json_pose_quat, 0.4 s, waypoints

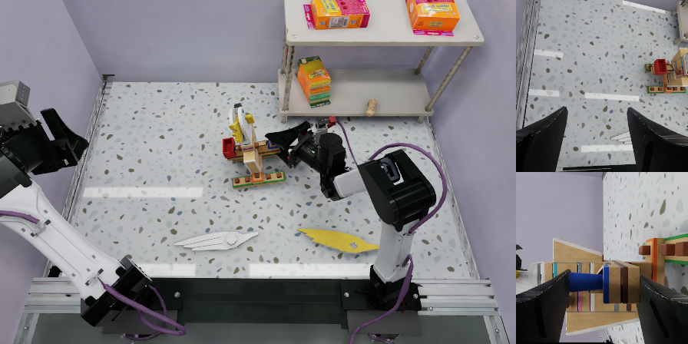R 404 -30 120, 71 69 -14, 0 -20 -98, 63. L 212 381 389, 86 -10 -50, 3 -97 24, 64. Camera -170 15 961, 49 0 -87, 0 -100 1
{"right": {"position": [0.404, -0.030, 0.120], "rotation": [0.585, -0.715, 0.243, -0.296], "gripper": 0.063}, "left": {"position": [0.212, 0.381, 0.389], "rotation": [0.099, 0.863, 0.075, 0.490], "gripper": 0.064}}

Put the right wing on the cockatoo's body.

{"right": {"position": [0.402, -0.041, 0.107], "rotation": [0.625, -0.676, 0.264, -0.288], "gripper": 0.022}, "left": {"rotation": [0.098, 0.863, 0.075, 0.490], "gripper": 0.065}}
